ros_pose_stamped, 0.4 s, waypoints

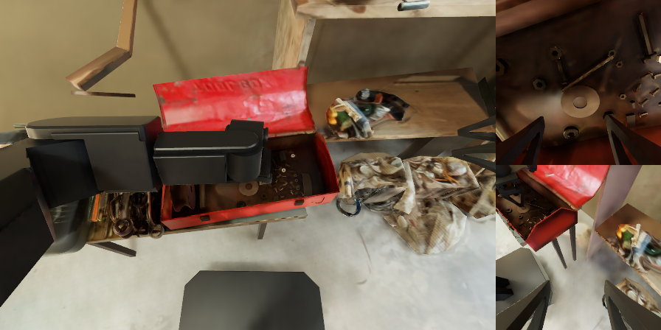R 459 -369 1041, 44 63 -64, 83 -56 0, 56. L 459 28 880, -1 0 -100, -8 -100 0, 66. Base. Camera 217 24 1367, 50 0 -87, 1 -100 0
right_pose: {position: {x: 0.4587, y: -0.3690, z: 1.0413}, orientation: {x: -0.801, y: -0.423, z: -0.375, w: 0.196}}
right_gripper: {position: 0.0561}
left_pose: {position: {x: 0.4585, y: 0.0279, z: 0.8797}, orientation: {x: -0.999, y: 0.038, z: 0.005, w: 0.002}}
left_gripper: {position: 0.0661}
base: {forward: 0.0000, left: 0.0000, turn_left: 0.000}

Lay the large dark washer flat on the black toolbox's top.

right_pose: {position: {x: 0.4589, y: -0.3690, z: 1.0420}, orientation: {x: -0.797, y: -0.428, z: -0.378, w: 0.196}}
right_gripper: {position: 0.0556}
left_pose: {position: {x: 0.4654, y: 0.0243, z: 0.8723}, orientation: {x: -0.999, y: 0.042, z: -0.006, w: 0.005}}
left_gripper: {position: 0.0662}
base: {forward: 0.0000, left: 0.0001, turn_left: -0.001}
